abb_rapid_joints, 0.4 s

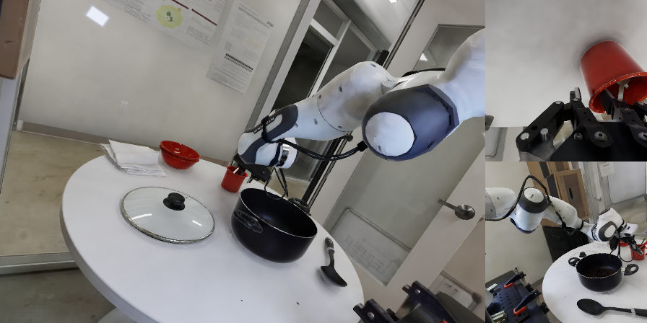R joints 7 90 -35 -50 35 160 37, 831 -208 71, 43 -30 -85, 77 61 18, 34. Camera 142 458 369, 72 -65 -24, -53 -75 40
MoveAbsJ [6.8,90.0,-34.9,-50.4,35.4,160.4,37.1], vmax, fine, tool0;
g_MoveTo 34.1;

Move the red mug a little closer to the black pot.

MoveAbsJ [6.7,90.0,-34.7,-50.7,35.0,160.6,37.2], vmax, fine, tool0;
g_MoveTo 30.8;
